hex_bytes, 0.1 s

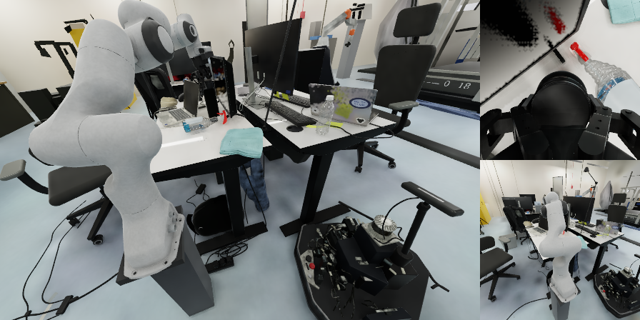R -213 186 1081, 19 98 -1, -36 6 -93, 61. Camera 413, -4 57 82, 100 8 0

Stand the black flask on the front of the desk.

81680778881B8027FFC0A
